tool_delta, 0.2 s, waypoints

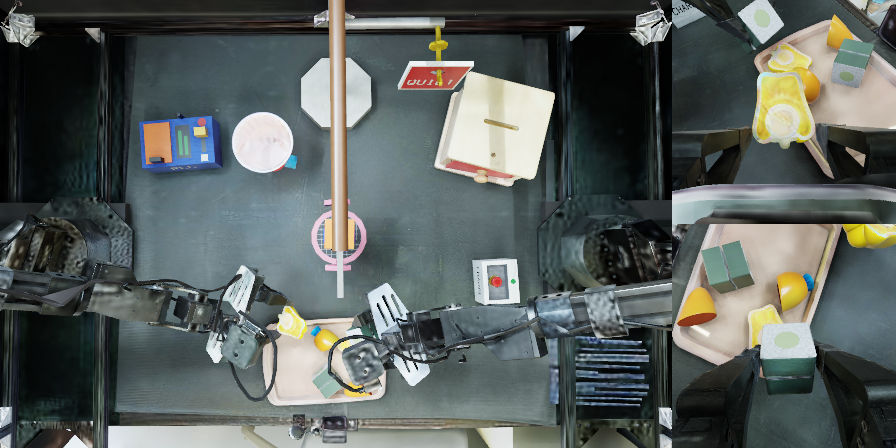R 45 769 -158, -52 82 -23, -42 -1 91, 37. L -93 773 -129, 72 65 -22, -41 15 -90, 48. Camera 861, 0 100 4, 100 0 0

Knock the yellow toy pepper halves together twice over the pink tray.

R532507521501485495463 L491482499508512491457
